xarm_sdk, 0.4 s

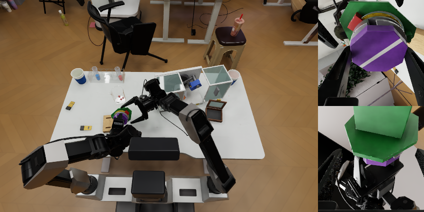R 285 118 175, -37 89 -25, -45 -41 -79, 90. L 252 152 173, 87 4 -50, -49 20 -85, 64. Camera -93 -26 896, 51 -1 -86, 0 -100 1
right.set_servo_cartesian([284.8, 117.8, 175.1, -107.7, 33.8, 12.4])
right.set_gripper_position(814)
left.set_servo_cartesian([251.9, 152.3, 173.1, -120.4, 11.0, -94.0])
left.set_gripper_position(576)

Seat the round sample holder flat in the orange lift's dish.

right.set_servo_cartesian([270.9, 148.0, 169.7, -108.1, 33.6, 12.6])
right.set_gripper_position(816)
left.set_servo_cartesian([251.9, 152.4, 172.9, -120.5, 11.0, -94.0])
left.set_gripper_position(411)
